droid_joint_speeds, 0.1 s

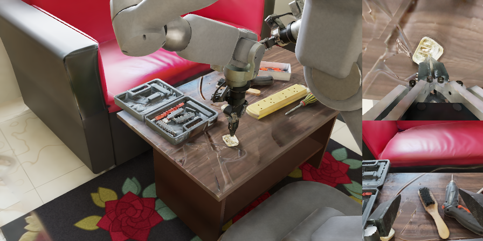R joints -90 68 24 115 19 -27 8, 423 -209 190, 81 13 -58, 16 -99 1, 88. L joints 13 -65 76 -96 -133 -4 -67, 251 36 32, 0 0 -100, 17 -99 0, 4. Camera -305 683 705, 63 -50 -59, -62 -79 0

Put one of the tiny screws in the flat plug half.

[0.00, 0.00, 0.00, 0.00, 0.00, 0.00, 0.00, 0.00, 0.10, -0.06, 0.06, 0.13, 0.08, -0.02, 0.10, 0.99]
